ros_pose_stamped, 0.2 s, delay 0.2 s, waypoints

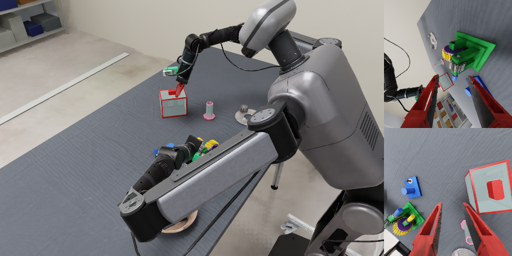R 546 -139 175, 21 31 -93, 51 -84 -16, 39. L 303 95 136, 12 -83 -55, 16 56 -81, 51. Camera -140 808 906, 42 -66 -63, -84 -54 0
right_pose: {position: {x: 0.5461, y: -0.1388, z: 0.1754}, orientation: {x: -0.949, y: -0.251, z: -0.143, w: 0.124}}
right_gripper: {position: 0.0392}
left_pose: {position: {x: 0.3031, y: 0.0953, z: 0.1365}, orientation: {x: 0.045, y: 0.878, z: -0.467, w: 0.090}}
left_gripper: {position: 0.0509}

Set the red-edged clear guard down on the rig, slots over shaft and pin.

right_pose: {position: {x: 0.5509, y: -0.1406, z: 0.1776}, orientation: {x: -0.948, y: -0.256, z: -0.144, w: 0.122}}
right_gripper: {position: 0.0404}
left_pose: {position: {x: 0.3032, y: 0.0954, z: 0.1365}, orientation: {x: 0.045, y: 0.882, z: -0.461, w: 0.090}}
left_gripper: {position: 0.0506}
